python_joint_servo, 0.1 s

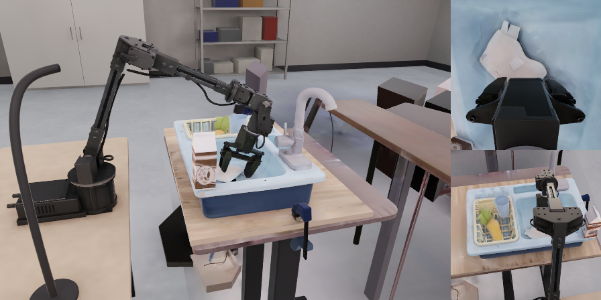R joints -9 22 0 -3 88 -97, 313 -59 22, -36 1 -93, 93 -2 -36, 50. Camera 108 -716 384, 24 88 -42, 97 -26 1
arm.servo_j([-0.152, 0.392, 0.007, -0.045, 1.529, -1.696])
arm.gripper.move(0.050)

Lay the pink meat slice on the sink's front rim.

arm.servo_j([-0.134, 0.409, -0.006, -0.041, 1.595, -1.681])
arm.gripper.move(0.051)
